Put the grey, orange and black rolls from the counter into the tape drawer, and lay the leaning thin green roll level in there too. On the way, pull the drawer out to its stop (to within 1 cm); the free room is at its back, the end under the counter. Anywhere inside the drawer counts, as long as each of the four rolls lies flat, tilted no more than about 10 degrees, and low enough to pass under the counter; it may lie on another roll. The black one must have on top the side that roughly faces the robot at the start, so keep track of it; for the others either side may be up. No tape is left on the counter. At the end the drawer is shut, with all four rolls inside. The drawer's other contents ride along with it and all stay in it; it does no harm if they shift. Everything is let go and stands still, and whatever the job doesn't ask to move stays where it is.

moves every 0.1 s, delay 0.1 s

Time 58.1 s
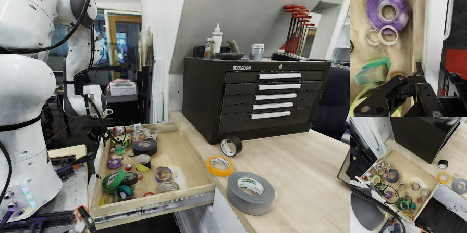C520 R396626464501600500404501474021e406463413

R487500495
R487500495
R487500495
R487500495
R487500495
R487500495
R493499498500500502525
R500499500500500502525
R500498500500500502525
R500497500500500502517
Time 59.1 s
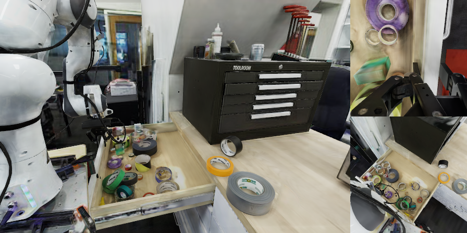C520 R396626464501600500404501474042e406462413

R502480499500500502507
R503464498
R523448492502504500500
R544437481504508499500
R576444466506515497500
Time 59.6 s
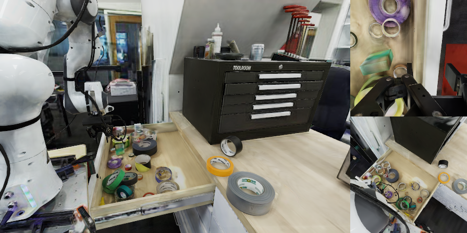C520 R403616466501600505402502479046e410457407

R598456455509520496500
R608466450511522496500
R608472449512522496500
R602474453512523497500
R599473457513523497500
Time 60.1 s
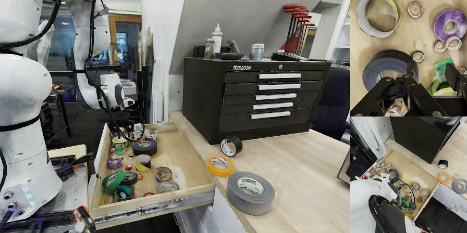C520 R441606454509598517401508506046e417448396

R592474462512521497500
R586476465511518496500
R581477467510517496500
R579479469510516497500
R580479471510516497500
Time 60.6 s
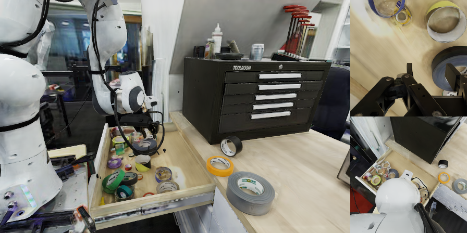C520 R475599442520594527407510535046e428447387

R583480473510516496500
R583481475510517496500
R582483477511517497500
R582486479511517498500
R584488479511517498500
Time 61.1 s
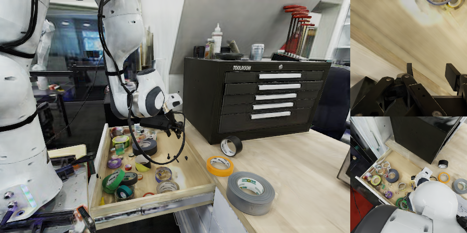C520 R509590430533588534419508558046e441449376

R586488478511518497495
R586489479511518497495
R584489481511517497500
R583489482511516497500
R574491484510514498500
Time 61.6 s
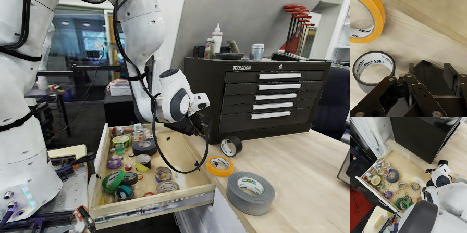C520 R537585422544582536433503574041e451454368

R564494485508512498500
R540498492505508499500
R520502498502504500500
R500504505500500501500
R489504507499498502500
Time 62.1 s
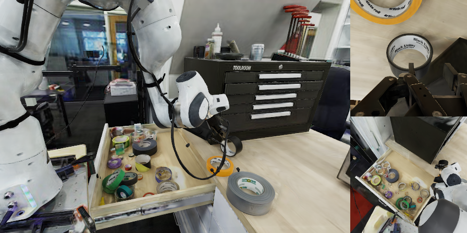C520 R551584419549579537440500580041e457458363

R489502505498498502500
R492501501
R494501497
R496501495
R497500494
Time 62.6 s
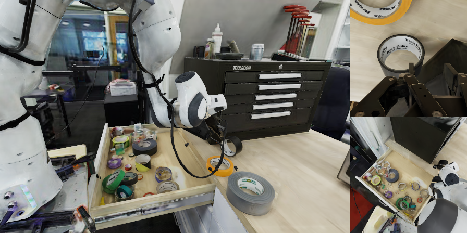C520 R549584421548579538438499579041e457459364

R497500494
R497500494
R498499495
R498498496
R499497497
R499497498
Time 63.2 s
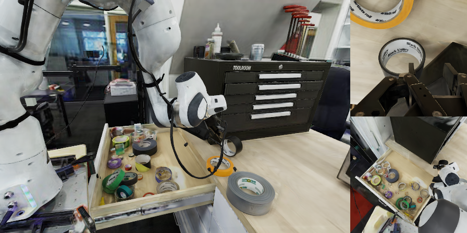C520 R549585420547580537439499579041e457458363

R499498499
hold
hold
hold
hold
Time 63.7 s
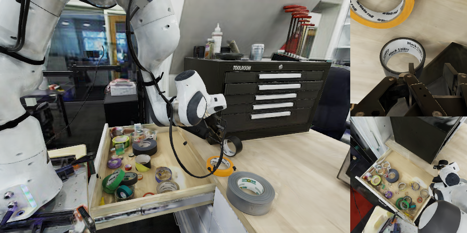C520 R548584419547581536438500579041e457459363

hold
R507510505
R513520510
R520531515
R527540521
R531543522
R532543522
R529536518
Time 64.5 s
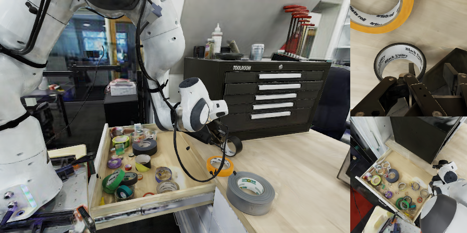C520 R552594424545581536438499578041e462465365

R525529515
R520521511
R516514508
R513510506
R511509505
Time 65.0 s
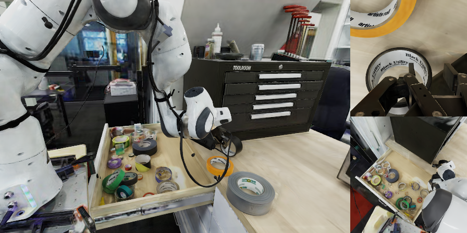C520 R557599426546581537438499578041e466472367

R509508505
R508509505
R507508504500502499460
R506507504500501499460
R504505503500501499462
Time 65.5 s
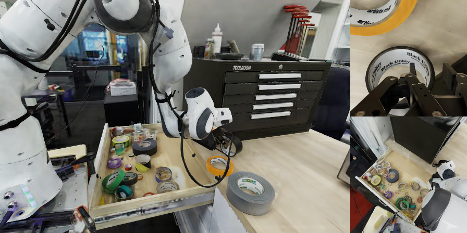C520 R558601427547581536439500579028e466473368

R503502501501500499472
R502500499501500499481
R501500498501500499485
R500501498501500500486
R500501498501500500486
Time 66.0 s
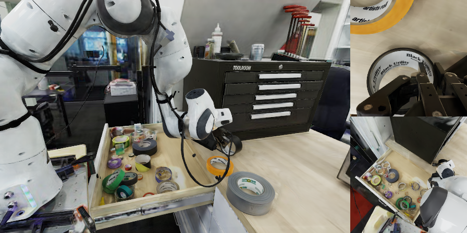C520 R559601428547581536439500579014e467474370

R500501498
R500501498
R500501498
R500501498
R499502499
R499502499
R498502499
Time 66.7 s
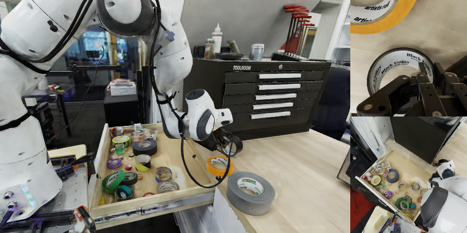C520 R559600428548580537439500579013e466474369

R498502499
R494489498
R490476497
R479471494494496501490
R468469491489492502490
R444474483475483505490
R425479475464476507490
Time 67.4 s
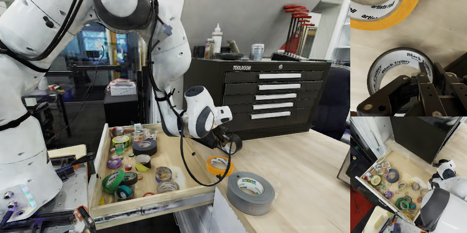C520 R555598426545583534434505575013e463468368

R407481466454469509490
R396480460448465509490
R394478456445463509490
R397477455445462508490
R413481460448464507490
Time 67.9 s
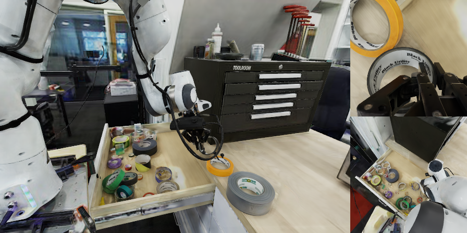C520 R522598414527596492408528529013e450454370

R430485465451466506490
R456501474454467505490
R478515482455467505490
R499534492457468505490
R516550502457469505490
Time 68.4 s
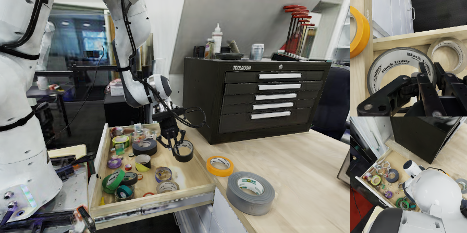C520 R501604404531579447407515467013e444457383

R526558510461472504490
R531560514465475503490
R530553513478484500490
R528543513489492497490
R526533511498498495490
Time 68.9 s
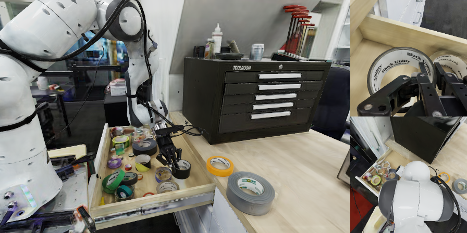C520 R504628405540562432416494445013e452479398

R524526509503501494490
R522518509503501494490
R518516510504500494490
R515513510503500495490
R513511510503499495490
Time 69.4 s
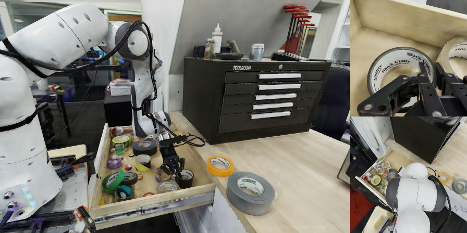C520 R507636405539562432415495447013e455489401

R513508510503499495490
R513507511503499495490
R513506510503499495490
R512504510502498495490
R512504510502498496490
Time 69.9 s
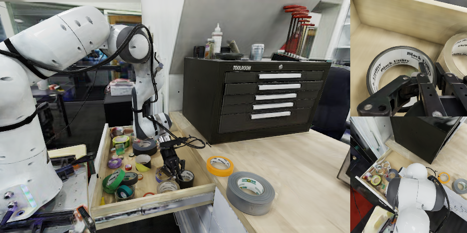C520 R508637405539562432415496447013e456491402

R511504510502498496490
R511504510502498496490
R511504510502498496490
R511504510502498496490
R511504510502498496490
R511504510502498496490
R511504510502498496490
R506501505502498496518
R500499500502498496518
R500498500502498496517
R501496501502499496509
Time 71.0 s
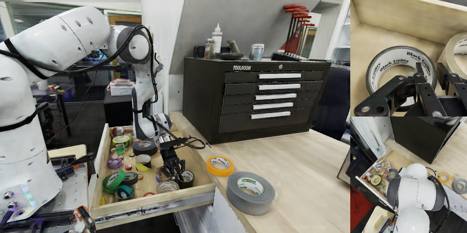C520 R507639404539562432415495447030e456490401

R502477503503499495500
R502462504503499496500
R499439504503499496500
R496420504503500496500
R485425504505505495500
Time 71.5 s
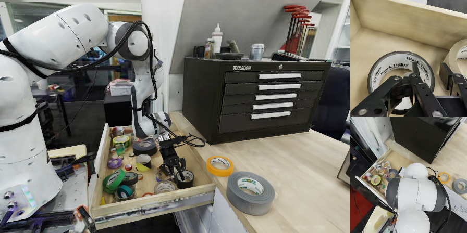C520 R508631405541562433415497447030e454485400

R473437503506510494500
R454454503513525490500
R440467503518539485500
R419477505524553481500
R404483509529561478500
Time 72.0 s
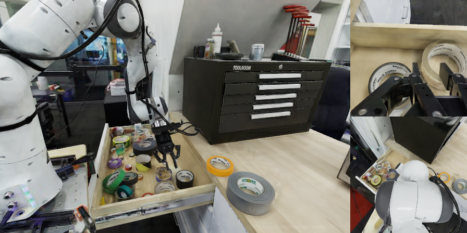C520 R492619407525569432403513478030e449470396

R405485509529559478500
R411483506526555480500
R419481503524551481500
R424480503523550482500
R426480502522549482500
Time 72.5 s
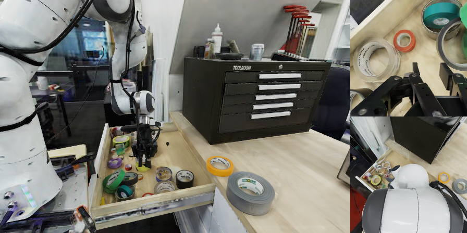C520 R460621412499587451419528551030e443460391

R426479502522549483500
R429479502521547483505
R431479502520546484505
R443480501516538486500
R455481500513530487500
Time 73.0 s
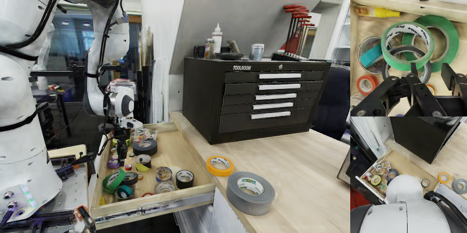C520 R433620415494597478466519592035e434451389

R477483499508517491500
R493485499504508494500
R507486499500500497500
R516487498498495499500
R515488497498495499500
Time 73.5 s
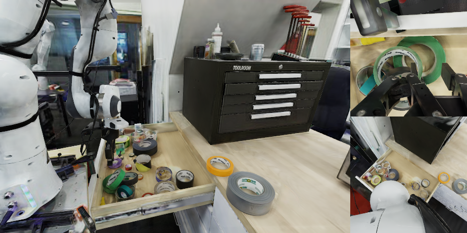C520 R428618415496598483477516596035e428449390

R512489498498496499500
R507489499498498498500
R504490499
R503490499
R503490499
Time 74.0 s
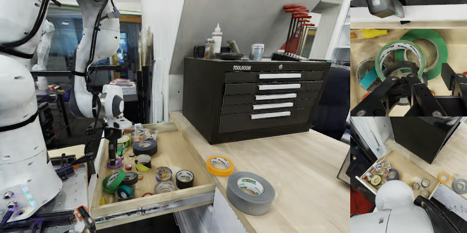C520 R430618414496598482475516596035e429448389

R503490500
R502492500
R501495499
R500498497
R498500496
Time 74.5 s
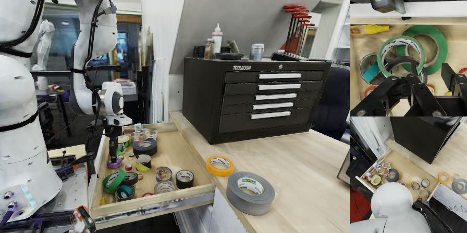C520 R431615415498598481475518595035e427446387

R498501497
R498501498
hold
hold
hold
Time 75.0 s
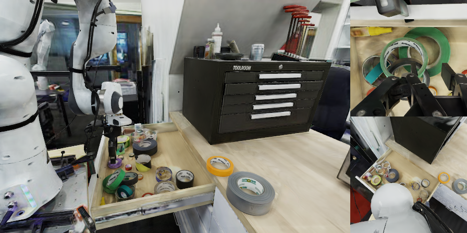C520 R431616413498598481473518595035e427448390

hold
R500514500501494501500
R499528497501489501500
R498542495501489501500
R497553494501493501500
R498551497500496500500
R500545498
R502533501
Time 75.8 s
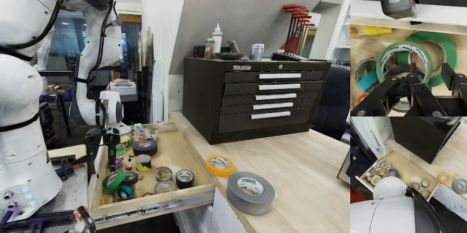C520 R430628411499598481466517593035e428455399

R503523502
R503516502
R503511501
R503509501501500500465
R502507501500500500465
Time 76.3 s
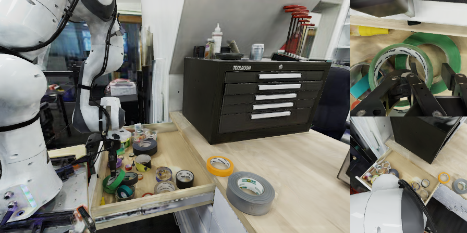C520 R430630411499598481466517593032e428460404

R502507501500499500468
R502507500500499500478
R501507500500499500487
R501507500500499500489
R501507500500500500489
